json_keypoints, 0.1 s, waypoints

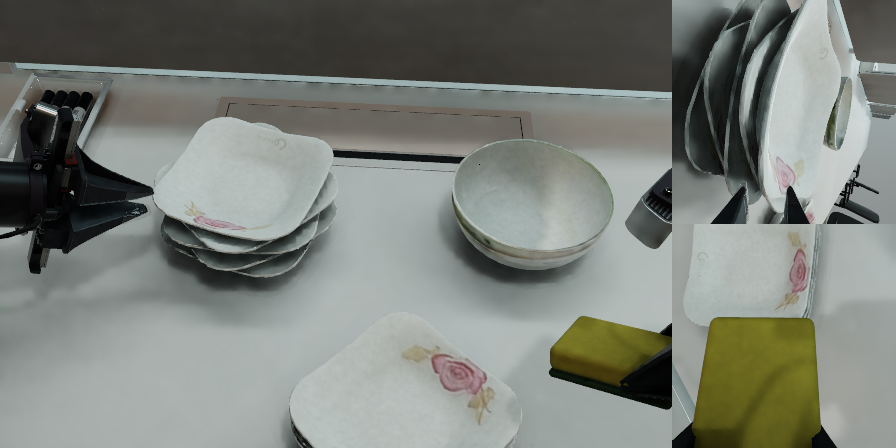R 259 -215 182, 7 55 -84, 78 -56 -30, 47. L 457 201 99, 43 -80 -42, 20 -37 91, 18. Camera -25 -28 609, 67 5 -74, 8 -100 0
{"right": {"points": [250.2, -280.4, 282.6, 232.8, -196.3, 192.3, 285.0, -233.6, 172.5]}, "left": {"points": [405.6, 296.7, 149.4, 461.3, 193.9, 116.3, 453.5, 208.0, 81.5]}}

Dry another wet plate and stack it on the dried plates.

{"right": {"points": [249.6, -280.2, 282.6, 249.8, -208.7, 185.6, 267.2, -221.2, 179.0]}, "left": {"points": [407.0, 297.9, 148.7, 462.7, 195.9, 113.5, 454.6, 210.2, 79.4]}}
